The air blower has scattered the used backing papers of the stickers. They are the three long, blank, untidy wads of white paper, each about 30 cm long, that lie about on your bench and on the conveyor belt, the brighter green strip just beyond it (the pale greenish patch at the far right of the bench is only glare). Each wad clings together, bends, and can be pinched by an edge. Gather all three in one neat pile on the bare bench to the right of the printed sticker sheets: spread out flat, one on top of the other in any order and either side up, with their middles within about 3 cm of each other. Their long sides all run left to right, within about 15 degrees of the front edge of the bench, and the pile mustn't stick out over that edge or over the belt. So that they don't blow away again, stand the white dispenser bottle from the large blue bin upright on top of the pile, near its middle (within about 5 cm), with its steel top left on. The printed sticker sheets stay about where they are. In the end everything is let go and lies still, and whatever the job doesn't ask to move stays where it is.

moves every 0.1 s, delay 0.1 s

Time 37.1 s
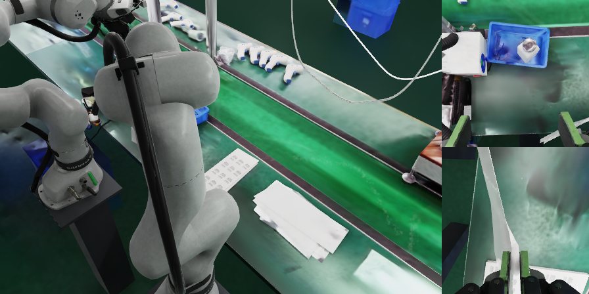C544 R457713496501600502552498585009e474597389 L429665541533589531569499427085e334618426

R596495485497503500491
R594499486497503500491
R592500487498502500491
R591500488498502501491
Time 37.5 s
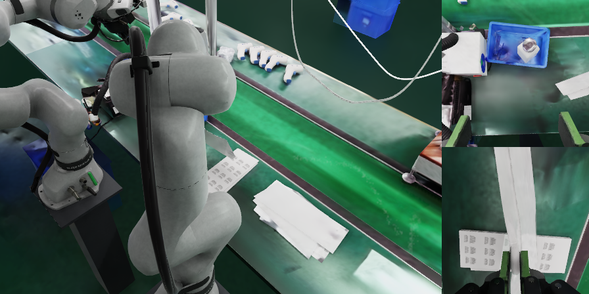C544 R485712497501600502558498581009e480596388 L429665541533589531569499427085e334618426

R591501491498503501491
R590501494498503501491
R589501499498503502491
R588501501498503502491
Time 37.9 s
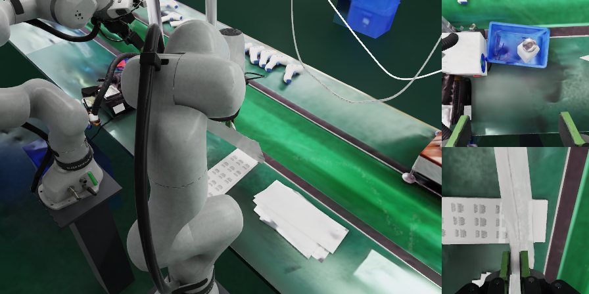C544 R513712495502600502563497578009e484596390 L429665541533589531569499427085e334618426

R588502502498504502491
R588502502497504502491
R588504499497504502491e521519535
R589505496497503502491e525521535
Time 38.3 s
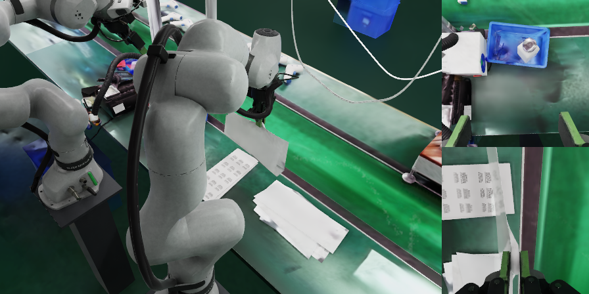C544 R540712497503600502568497573009e487600398 L429665541533589531569499427085e334618426

R586510485498502503491
R582513475498502504491
R571517460499500504491
R562520448499499504491
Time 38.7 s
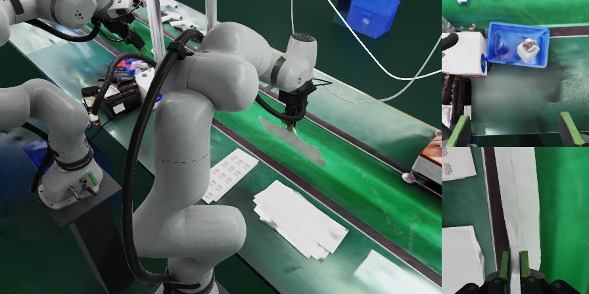C544 R567716492504600500572497570009e494605406 L429665541533589531569499427085e334618426

R543518434500498504491
R528515425501498503491
R502510418502498503491
R480504415503498503491
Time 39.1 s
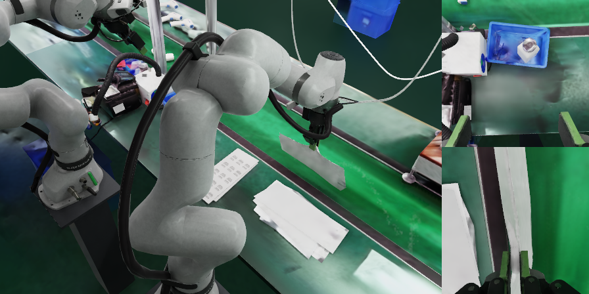C544 R583722478503600497572500569009e499607407 L429665541533589531569499427085e334618426

R462497413503497503491
R451493412504496503491
R444493413505497504491
R440495414506498504491
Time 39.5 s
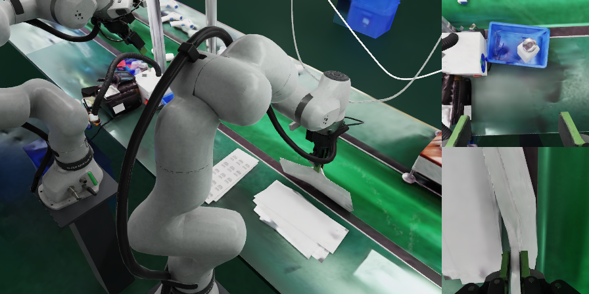C544 R582725452505600494572501569009e499599391 L429665541533589531569499427085e334618426

R437507425507498505491
R435518436507498504491e489489407
R439531450507498504491e490494437
R445540459506498502491
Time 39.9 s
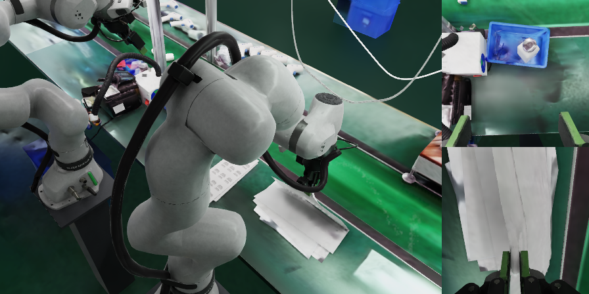C544 R570728430502600495572502569009e498593369 L429665541533589531569499427085e334618426

R454546469504498501491
R461550474503498501491
R469552480
R476554482
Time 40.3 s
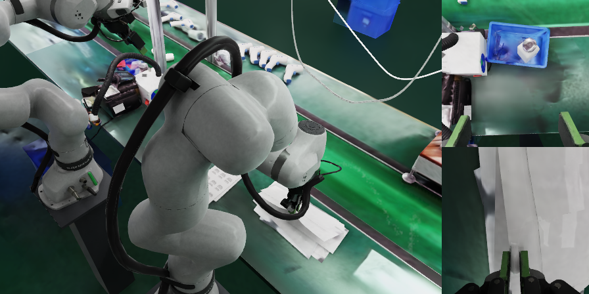C544 R559741421501600499572500569009e498593367 L429665541533589531569499427085e334618426

R484546486
R491538489498497500491
R494524492498496499491
R495513495499496500491
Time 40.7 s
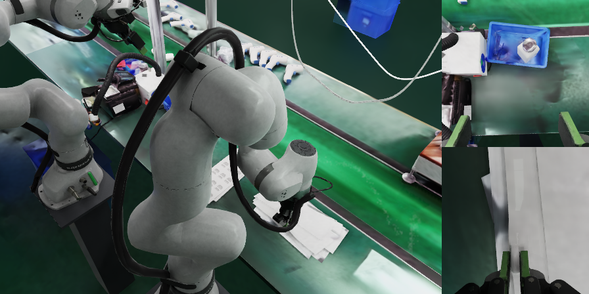C544 R555753418501600500573499569009e499595381 L429665541533589531569499427085e334618426

R496505497500497501530
R495500499501497501530
R495498499502498501529
R494498499502498501520
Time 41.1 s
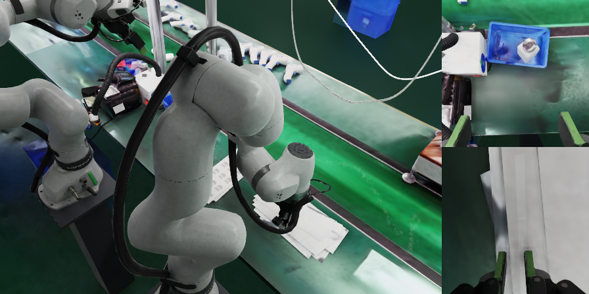C544 R555756418502600498572500569022e500597386 L429665541533589531569499427085e334618426

R494498499502498501512
R494498499
R494498499
R494498499
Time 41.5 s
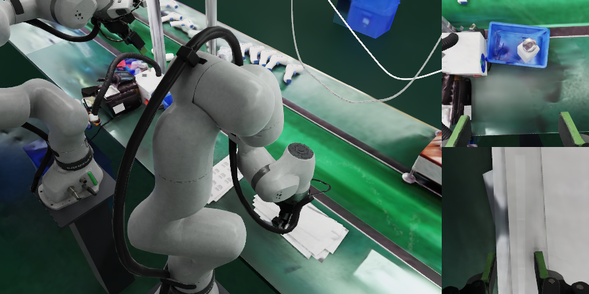C544 R555756417502600498571500571039e500597386 L429665541533589531569499427085e334618426

R496498499
R498499500
hold
hold
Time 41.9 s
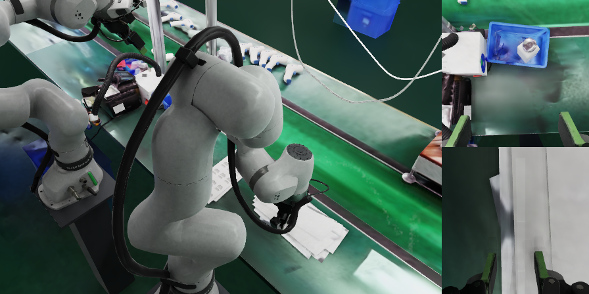C544 R553755417501600500570500571038e499596385 L429665541533589531569499427085e334618426

hold
hold
hold
hold
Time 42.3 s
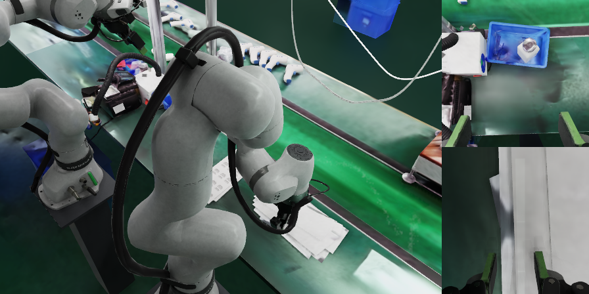C544 R553755417501600500571499571038e499596384 L429665541533589531569499427085e334618426

hold
R501495500 L503504502499503501500
R501489500 L506508504499505501500
R501472500 L515518509497512503500
R498458501 L523527513496519505500
R498438496501504502500e488489388 L535540520494527508500
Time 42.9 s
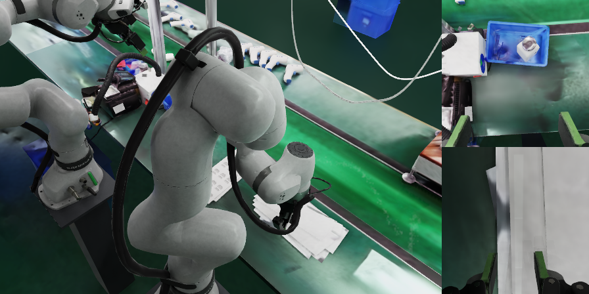C544 R555753417503600499569499572038e499595379 L430667541533590529565500424085e335615430

R501423492502506503500 L544549525493533510500
R518420476502512502509 L551556532493538513500
R533423462502516501509 L555561537494541515500
R545436449501519500515 L556565539496542516500
